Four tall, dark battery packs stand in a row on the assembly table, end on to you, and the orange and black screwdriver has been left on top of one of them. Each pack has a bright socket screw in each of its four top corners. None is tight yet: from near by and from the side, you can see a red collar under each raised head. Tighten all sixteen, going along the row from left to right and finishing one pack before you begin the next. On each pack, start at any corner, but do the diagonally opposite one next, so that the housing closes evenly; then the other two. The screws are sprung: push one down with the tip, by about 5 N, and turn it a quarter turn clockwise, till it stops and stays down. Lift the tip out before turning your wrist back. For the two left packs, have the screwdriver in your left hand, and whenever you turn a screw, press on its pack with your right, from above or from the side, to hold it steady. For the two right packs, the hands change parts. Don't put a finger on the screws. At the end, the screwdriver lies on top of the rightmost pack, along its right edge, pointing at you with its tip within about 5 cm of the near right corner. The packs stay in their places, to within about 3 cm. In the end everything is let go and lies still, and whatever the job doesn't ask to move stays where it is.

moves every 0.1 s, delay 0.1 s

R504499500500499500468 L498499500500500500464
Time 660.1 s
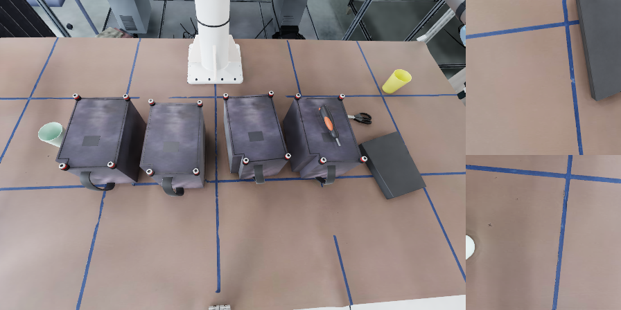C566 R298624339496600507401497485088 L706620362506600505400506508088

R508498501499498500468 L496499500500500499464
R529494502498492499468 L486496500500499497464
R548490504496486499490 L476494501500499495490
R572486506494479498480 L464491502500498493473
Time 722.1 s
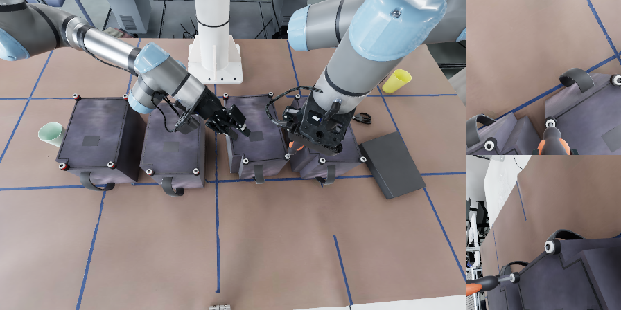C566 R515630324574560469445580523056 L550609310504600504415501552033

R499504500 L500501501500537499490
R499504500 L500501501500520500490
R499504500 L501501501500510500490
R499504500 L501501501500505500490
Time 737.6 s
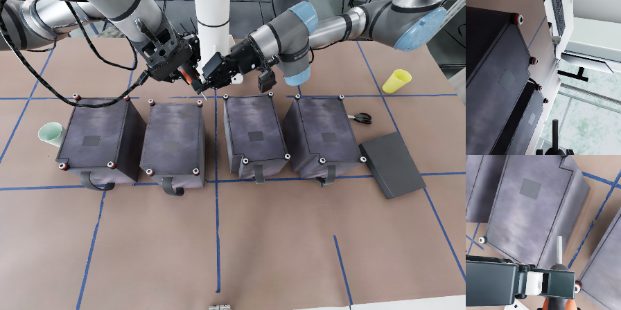C566 R478598350533591523421540454030 L481599341416534458483409461025

R500499501500500500525
R500499501500500500525
R497491499500500500525
R495484497500500500525
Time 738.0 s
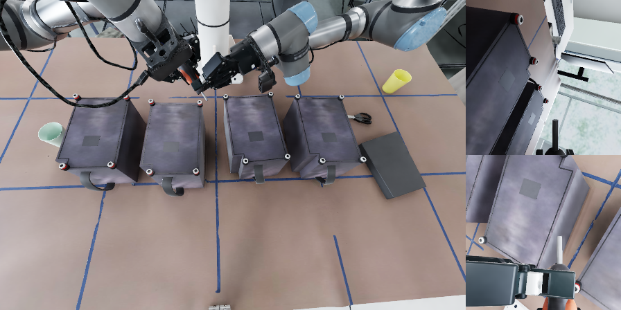C566 R478598350533591523421540454035 L481599341416534458483409461025

R482457492497500501521 L497497499504501502490
R470432486493501502505 L494496497507502504490
R455417490477504503500 L481490490523505510490
R443409495462507504500 L469485482538508516490
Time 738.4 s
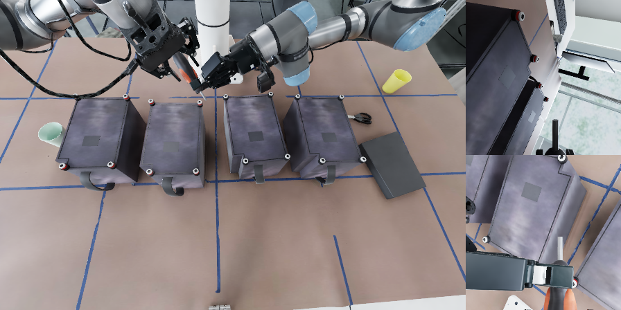C566 R475590348533592521420539453056 L480598341415534460484410459025

R438415500451511501500 L458480476551511516490
R437421503444515497500 L451476472560513515490
R456461492453515495500 L459479476551512510490
R477497480463513493500 L469482481540510506490
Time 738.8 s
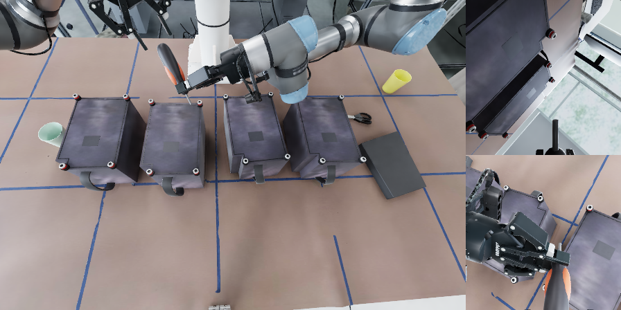C566 R460568348531592478416517449056 L469594336407533483490434425025

R496523473476509493500 L482488488526507502490
R509540471486506495500 L491492492515504501490
R510536477493503497500 L496496495508502500490
R508529484496502499500 L498497497503501500490
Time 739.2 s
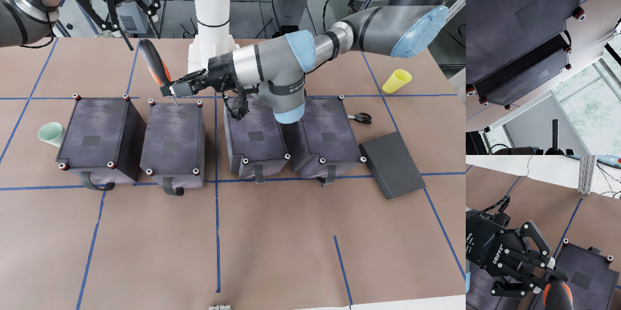C566 R460573342534584459413512452056 L464591333406533495487451414025

R504518490 L500498498
R501511495 L500499498
R500506497
R499504499
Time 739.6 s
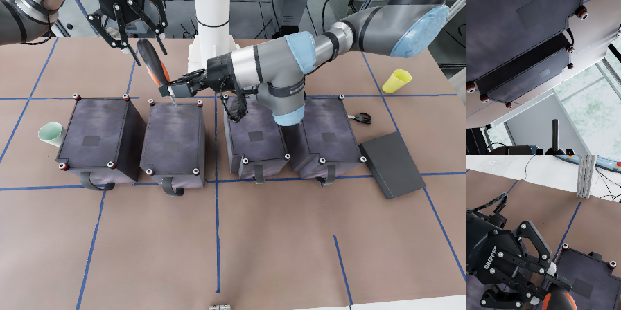C566 R461577339534584457413511453056 L464591333406533496487452413025

R499502499
hold
hold
hold
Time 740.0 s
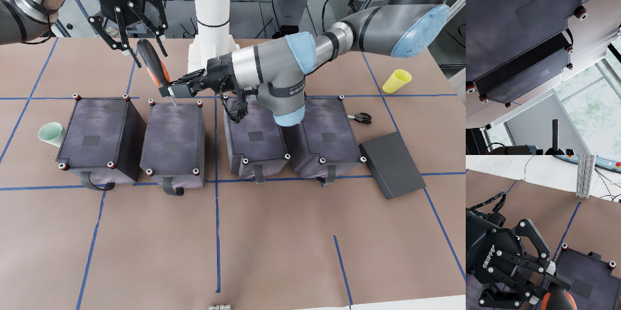C566 R461578339534584457412511453056 L464591332406533496487452413025

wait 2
R500501499501500500460
R500502499501500500460
R500502499501500500460
hold
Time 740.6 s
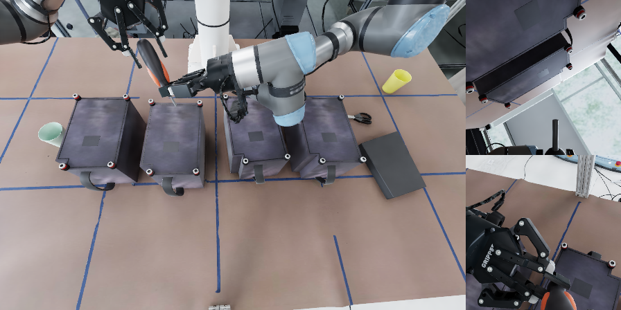C566 R461579339534584457412511453044 L464591332406533496487452413025

R500501499500500500466
R500500499500500500476
R500500499500500500476
R500500499500500500476 L500500501501500500531
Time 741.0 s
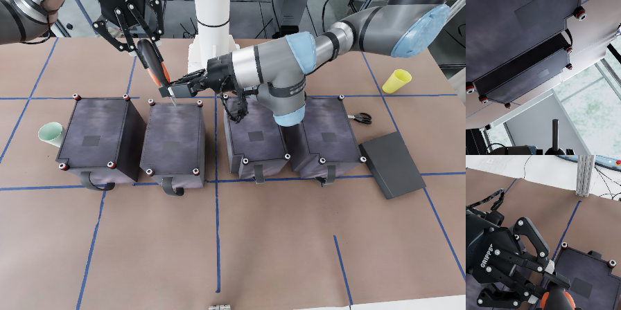C566 R461579339534584457412511453033 L464591332406533496487452413025

L501499501501500500531
L505498501500500500531
L510496501500500500531
R501501502500499502490 L534490501499500499526
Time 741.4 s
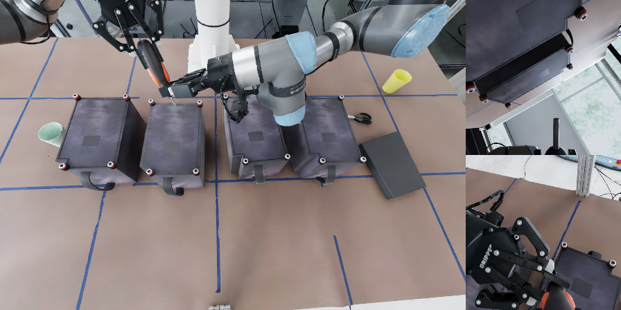C566 R461579339534584458412511453033 L465591333406533496487452413044

R503502504501497503490 L558484499498500498512
R511507512505491511490 L549510489489500488500
R519513521509485519490 L532539479481500478500
R532523534518474529490 L508566472475504469500
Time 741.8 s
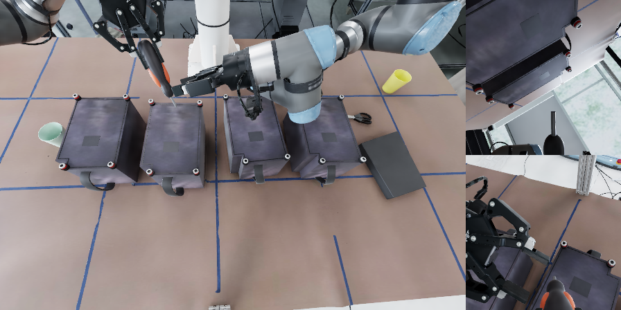C566 R462580340531586460414507450033 L475590332408538494484449415056

R541530545525466537490 L491585467472507463500
R547544552531461538490 L482597469474510463500
R549555556535459537490 L479601472477512465500
R538557545529469527490 L484589480484510474500
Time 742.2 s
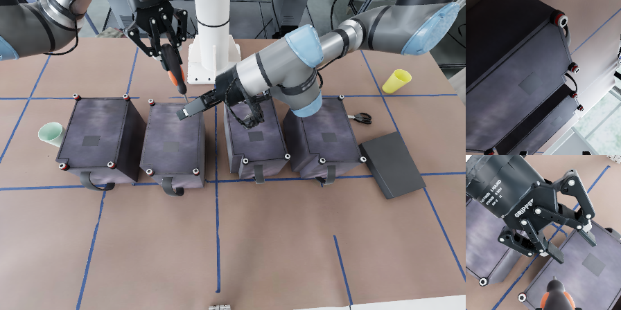C566 R471589349509598485431496428033 L473611324422561488464439429056

R527556533521478518490 L490575487490507482500
R516541521513488510490 L494551493495504490500
R509529512507494505490 L497533496497502495500
R505517507503497502490 L498518498499501498500
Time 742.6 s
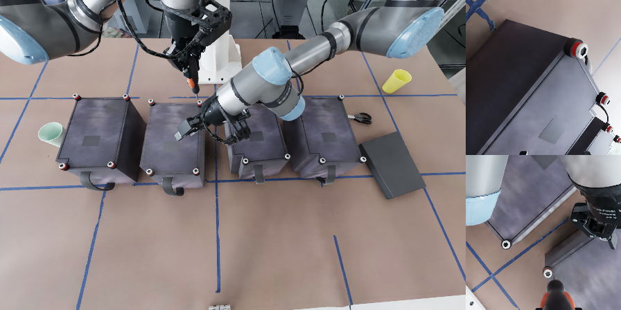C566 R477601357495600502445499417033 L471628321431571487451440437056

R503509504 L499509499
R502504503 L499504499
R501503502 L499502499
R501501502
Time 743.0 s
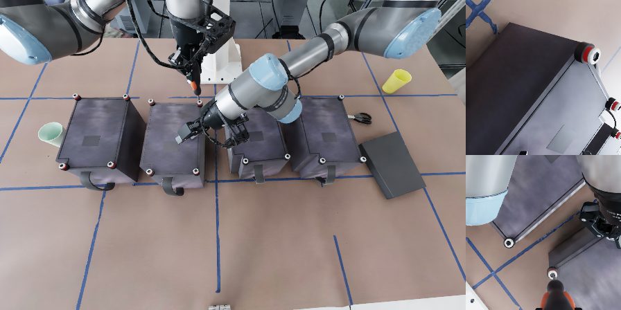C566 R478603357495600503446500416033 L470630321431571487450440437056

R501501502
hold
hold
hold
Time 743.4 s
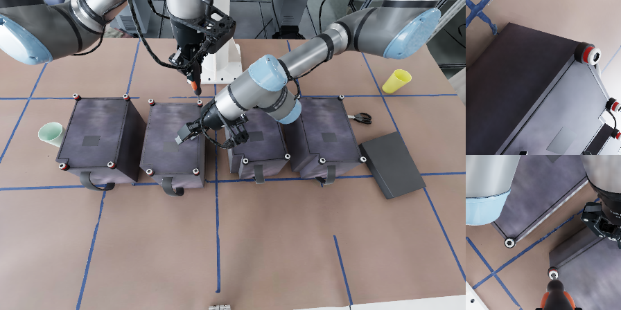C566 R478604358495600503446500416033 L470630321431571487450440437056

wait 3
R499500499 L500501500
R499501499 L500502500
R499503500 L500503500
R499505500 L500504500
R499505500 L500504500
R499505500 L500503500
R500503500 L500502501
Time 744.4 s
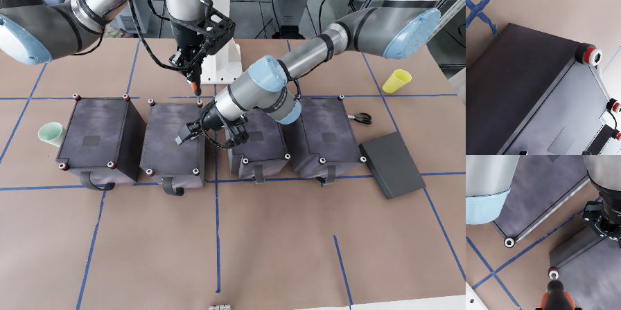C566 R478605358495600503446500416033 L470631321431571487450440437056

R500502500
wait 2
R500502500 L500502500
R500503500 L501503500
R500504500 L501503500
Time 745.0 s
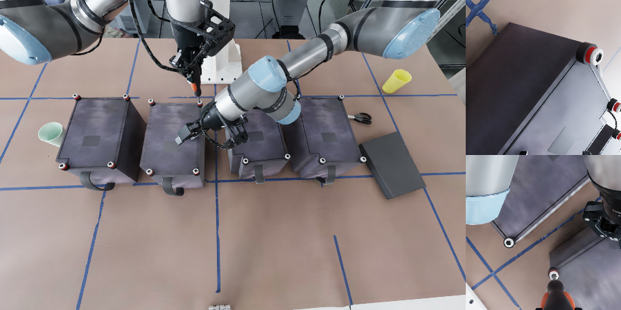C566 R478605358495600503446500416033 L470631321431571487451440437056

R500505500 L501504500
R500506500 L501504500
R500506500 L501504500
R500505500 L501504500
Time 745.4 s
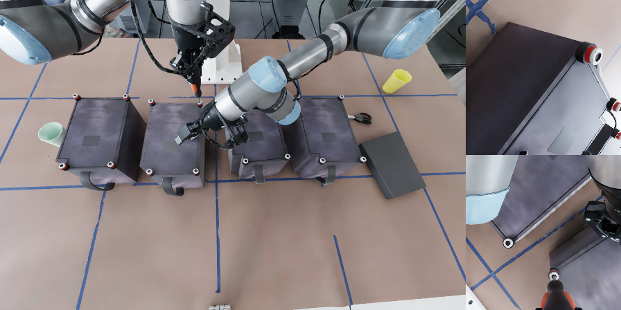C566 R478607358495600503446500416033 L470631321430571487451439438056

R500503500 L501504500
L502504500
L502504500
L502504500
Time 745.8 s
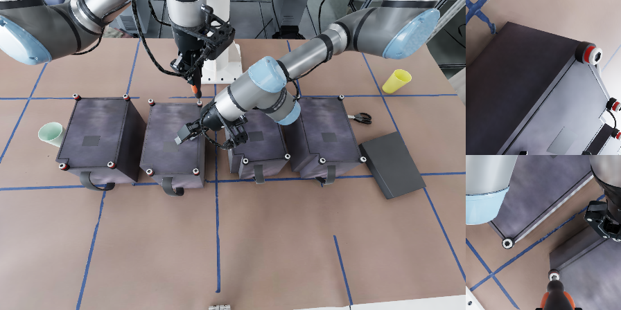C566 R478607358495600503446500416033 L470631321430570487451439438056

L502504500
L502504500
L502504500
R500502500500503499490 L502504500
R500505500500507499490 L502504500
R500505501500513499490 L502504500
R500504501500519499490 L502504500
R501502501500542500490 L502504500
R501502502500563500490 L502504500
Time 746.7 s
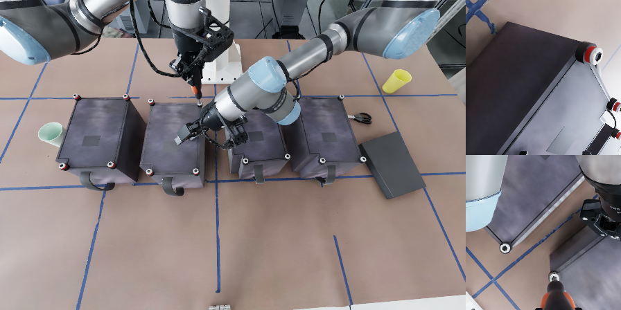C566 R478608358497600503436500423033 L470631321430570487451439438056

R501502501501582500490 L502504500
R501502501501594500490 L502504500
R501502501501601500490 L502504500
R501502500501606500490 L502504500
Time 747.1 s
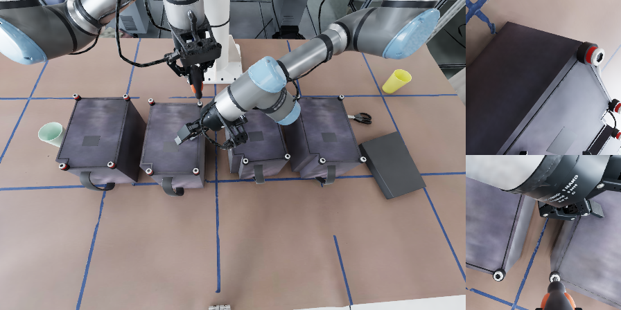C566 R479608358500600505403501476034 L470631321430570487451439438056

R501502500501612500490 L502504500
R501502499501617500490 L502504500
R500502499501597500490 L502504500
R499502499501577500490 L502504500
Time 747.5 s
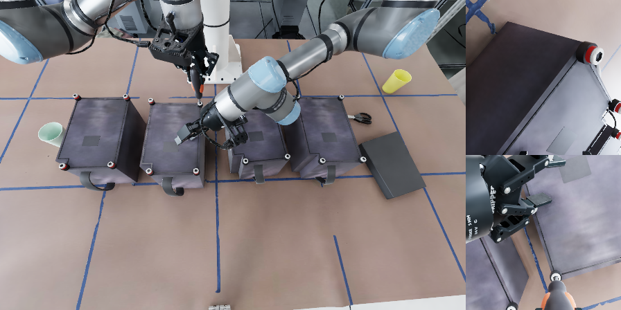C566 R480608358503600504410501544034 L470631321430570487451439438056

R499502499501557500490 L502504500
R499502500501538500490 L502504500
R499502501501521501490 L502504500
R499502501500510501490 L502504500
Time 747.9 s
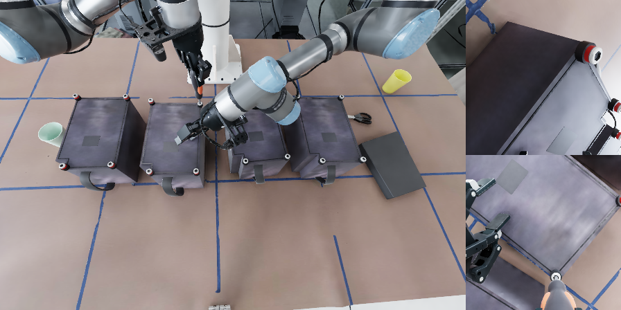C566 R480608357505600503439501579034 L470631321430570487451439438056

R499502501500505501490 L502504500
R499502501 L502504500
R498502501 L502504500
R498502501 L502504500
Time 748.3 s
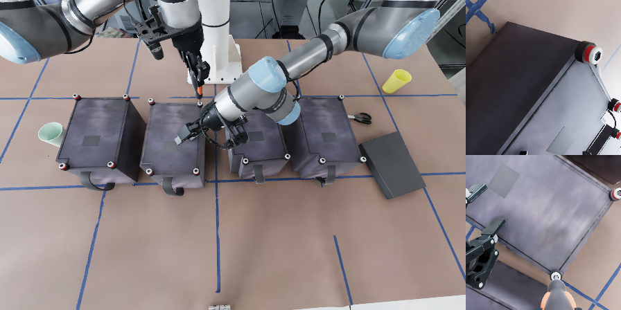C566 R480608358505600502442501582034 L470631321430570487451439438056

R498502501 L502504500
R498501501 L502504500
R498500501 L502504500
R495491494501495501490 L502504500
R492483488501490500490 L502504500
R481480466501471500490 L502504500
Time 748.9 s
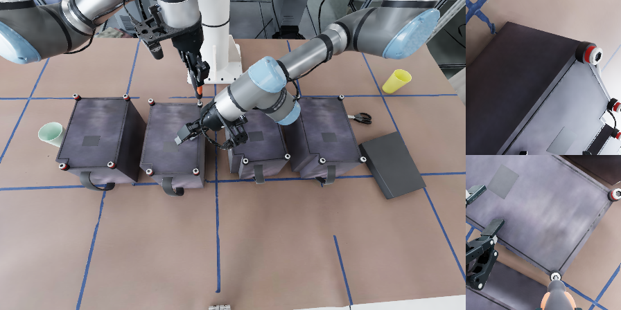C566 R479608357504600503441500581034 L470631321430570487451439438056

R472479446500455500490 L502504500
R465483431500440500490 L502504500
R460487423500431499490 L502504500
R458490419500426499490 L502504500
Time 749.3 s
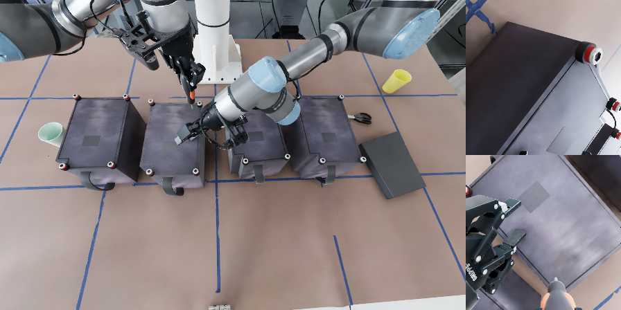C566 R472604344502600504415500553034 L470631321430570487451439438056

R457493417500422499490 L502504500
R456495414500419499490 L502504501
R455496411500415499490 L502504501
R452497406500412499490 L502504500
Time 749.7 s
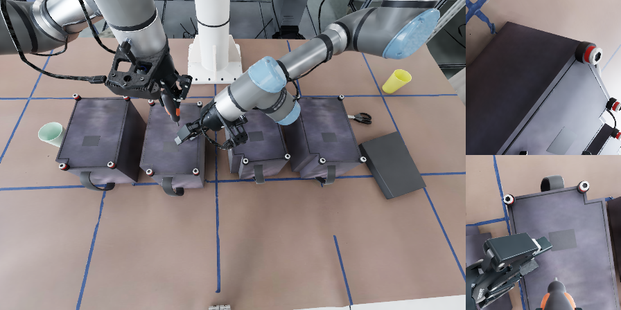C566 R463603327500600505400500499034 L470631321430570487451439438056

R450498401500409499490 L502504500
R451503405500415500490 L502504500
R453508409500421500490 L502504500
R463509428500437500490 L502504500
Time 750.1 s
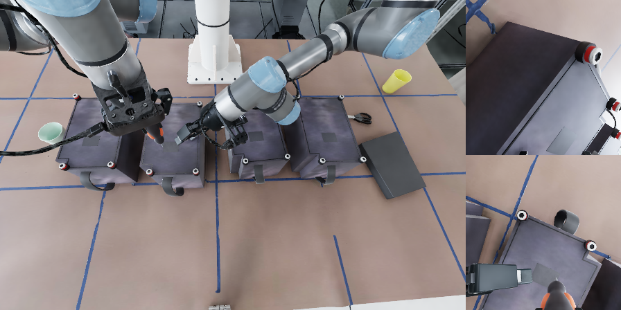C566 R454603309497600505418500443034 L470631321430570487451439438056

R472509447500454500490 L502504501
R482506466500471500490 L502504500
R491503481500484500490 L502504500
R496500490500493499490 L502504500
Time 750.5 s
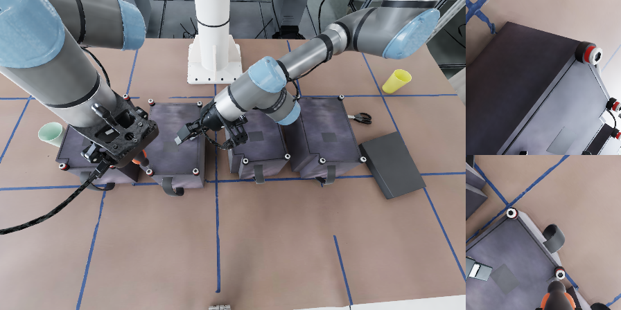C566 R447606296495600503444500417034 L470631321430570487451439438056

R499498495500497499490 L502504500
R500498497 L502504500
R501498499 L502504501
L502504501
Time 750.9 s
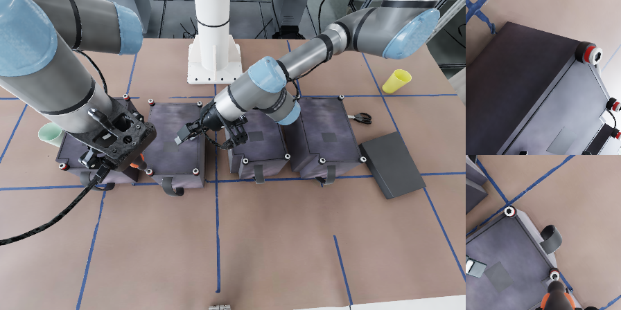C566 R447606295496600503446501416034 L470631321430570487451439438056

L502504500
L502504500
L502504500
L502504500
R501501500 L502504501
R501502500 L502504501
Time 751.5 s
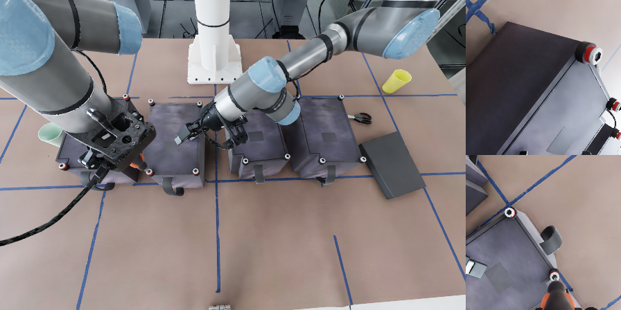C566 R447605295496600503446501416034 L470631321430570487451439438056

R501504500 L502504500
R501505500 L502504500
R501507501 L502504500
R500508501 L502504500
R500507501 L502504500
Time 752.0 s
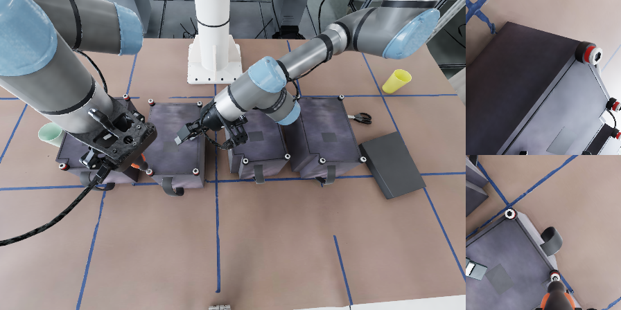C566 R448606295497600503446501416034 L470631321430570487451439438056

R499506500 L502504501
R498505500 L502504501
R498504500 L502504501
R498504500 L502504500
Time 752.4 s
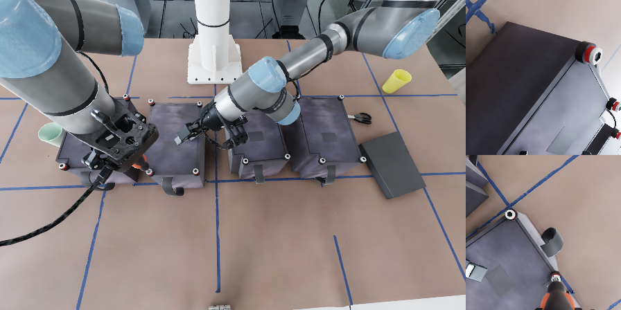C566 R448607295497600503446501416034 L470631321430570487451439438056

R498503500 L502504500
R499502500 L502504500
L502504501
L502504501
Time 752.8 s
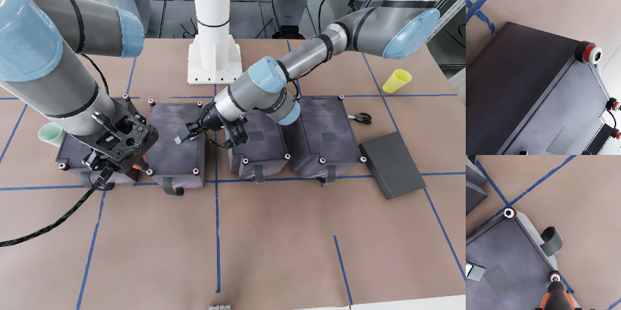C566 R448607295496600503446501416034 L470631321430570487451439438056

L502504501
L502504501
R500502500500510500490 L502504500
R501504500500520500490 L502504500
R501504500500545500490 L502504500
R502504500500567500490 L502504501
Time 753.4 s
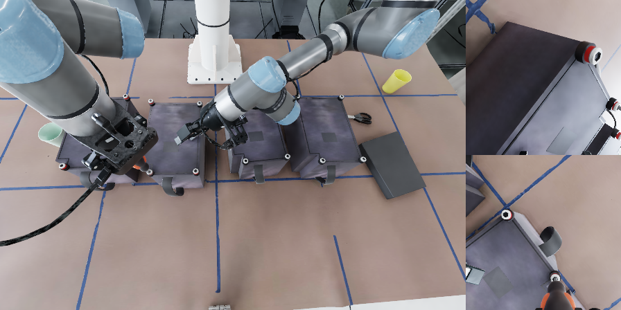C566 R448608295496600504437501422034 L470631321430570486451439438056

R502502499500584500490 L502504501
R502501499500596500490 L502504501
R501501499501602500490 L502504501
R500501499501607500490 L502504500
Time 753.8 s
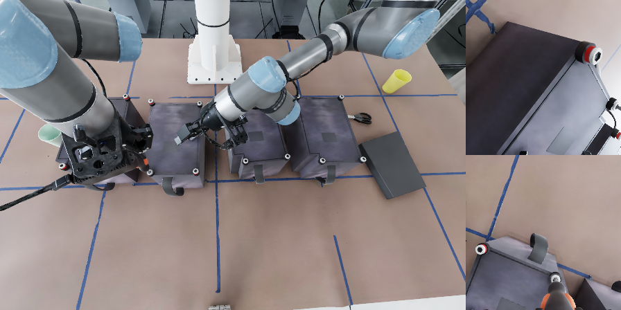C566 R448608295499600505403500475034 L470631321430570486451439438056

R500501498501613499490 L502504500
R499501499501618499490 L502504500
R499501499500598499490 L502504501
R499501499500579499490 L502504501
